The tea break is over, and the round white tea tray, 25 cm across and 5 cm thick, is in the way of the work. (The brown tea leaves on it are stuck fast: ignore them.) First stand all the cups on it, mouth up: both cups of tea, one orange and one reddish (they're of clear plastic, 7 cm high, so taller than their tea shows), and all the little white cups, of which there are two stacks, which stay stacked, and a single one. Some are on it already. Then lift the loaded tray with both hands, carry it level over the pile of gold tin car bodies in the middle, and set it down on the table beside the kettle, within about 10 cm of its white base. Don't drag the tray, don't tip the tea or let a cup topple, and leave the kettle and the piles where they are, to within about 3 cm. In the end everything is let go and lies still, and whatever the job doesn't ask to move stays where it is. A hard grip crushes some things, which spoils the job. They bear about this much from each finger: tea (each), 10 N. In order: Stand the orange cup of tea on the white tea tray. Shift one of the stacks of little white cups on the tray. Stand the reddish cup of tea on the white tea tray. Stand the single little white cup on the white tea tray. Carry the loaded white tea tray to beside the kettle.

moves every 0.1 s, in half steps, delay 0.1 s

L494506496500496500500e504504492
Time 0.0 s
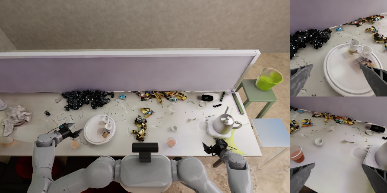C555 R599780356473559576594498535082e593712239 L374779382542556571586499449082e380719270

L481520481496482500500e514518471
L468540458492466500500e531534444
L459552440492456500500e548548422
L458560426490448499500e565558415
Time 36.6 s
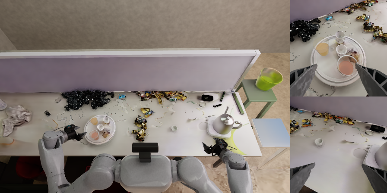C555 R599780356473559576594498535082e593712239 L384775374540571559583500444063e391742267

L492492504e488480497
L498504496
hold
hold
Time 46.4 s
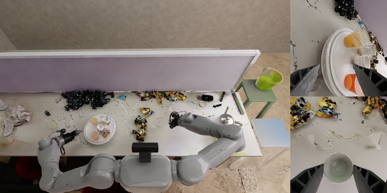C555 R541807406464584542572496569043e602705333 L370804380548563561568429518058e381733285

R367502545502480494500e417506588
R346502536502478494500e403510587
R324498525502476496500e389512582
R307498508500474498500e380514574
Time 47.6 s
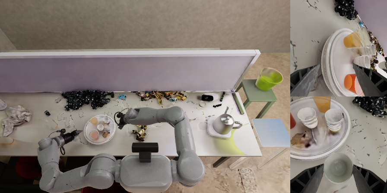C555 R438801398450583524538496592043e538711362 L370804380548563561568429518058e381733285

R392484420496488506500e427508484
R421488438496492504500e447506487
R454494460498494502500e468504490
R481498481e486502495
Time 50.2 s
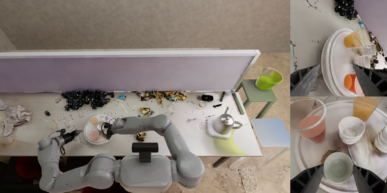C555 R417811383445582517530501595043e521723356 L370804380548563561568429518058e381733285

R502502500502500498518
R502504498500500498512
hold
hold
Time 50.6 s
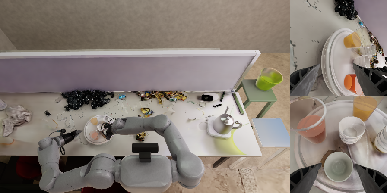C555 R417812383445582517531500595060e521723356 L370804380548563561568429518058e381733285

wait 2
R508490496
R514480495
R516472501
R512468505e530496510
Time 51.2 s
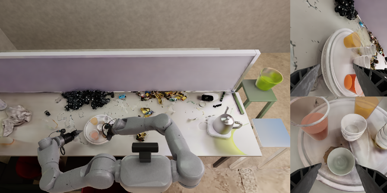C555 R420810382446582517530500595060e524722358 L370804380548563561568429518058e381733285

R512468503e530496510
R510468501
R512468501
R510464503
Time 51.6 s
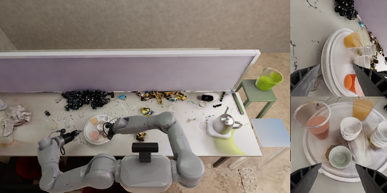C555 R422806381446582517530500595060e528720359 L370804380548563561568429518058e381733285

R510466503
R506464504
R502464506
R500462506
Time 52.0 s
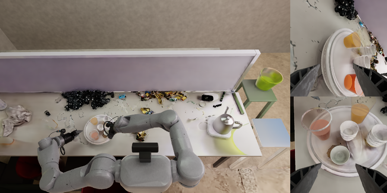C555 R424800381446582517530500595060e531717361 L370804380548563561568429518058e381733285

R500462504
R500462504
R498464504
R498464506
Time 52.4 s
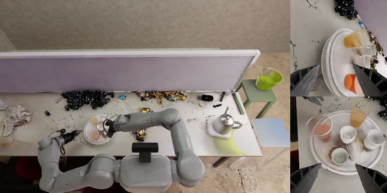C555 R425794380446582517530500595060e533714361 L370804380548563561568429518058e381733285

R500462506
R500466506
R498478506
R498488504
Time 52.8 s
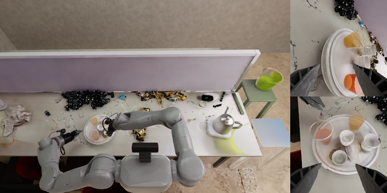C555 R425789381446582517530500595060e534712362 L370804380548563561568429518058e381733285

R498492504
R498492504
R498490504
R498492504
R498494502
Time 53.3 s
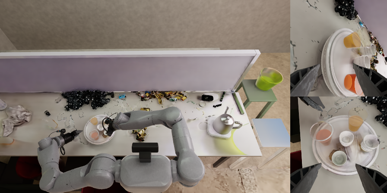C555 R425788381446582517530500595060e534711362 L370804380548563561568429518058e381733285

hold
hold
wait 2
R500502500496502504500e504502500
R496508498485510511500e510510501
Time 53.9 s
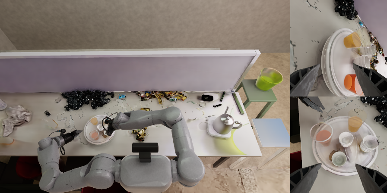C555 R424788381445582517531501595060e534712362 L370804380548563561568429518058e381733285

R496518496473522519500e518524499
R500528500461534526500e524536497
R505534512454544530500e532542496
R516540531452552530500e534546494
